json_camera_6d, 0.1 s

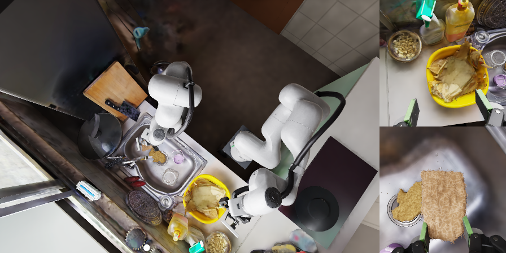R -264 116 1409, -28 20 94, -32 -94 11, 53. L 183 418 967, -31 50 81, -78 -62 9, 87. Camera 1418, 0 -15 -99
{"right": {"position": [-0.264, 0.116, 1.409], "rotation": [-0.906, 0.270, -0.325, -0.320, -0.941, 0.110], "gripper": 0.053}, "left": {"position": [0.183, 0.418, 0.967], "rotation": [-0.546, 0.599, -0.586, -0.776, -0.624, 0.085], "gripper": 0.087}}

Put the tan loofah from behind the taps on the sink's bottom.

{"right": {"position": [-0.304, 0.118, 1.456], "rotation": [-0.765, 0.559, -0.320, -0.608, -0.790, 0.075], "gripper": 0.043}, "left": {"position": [0.183, 0.418, 0.967], "rotation": [-0.546, 0.599, -0.586, -0.777, -0.624, 0.085], "gripper": 0.087}}
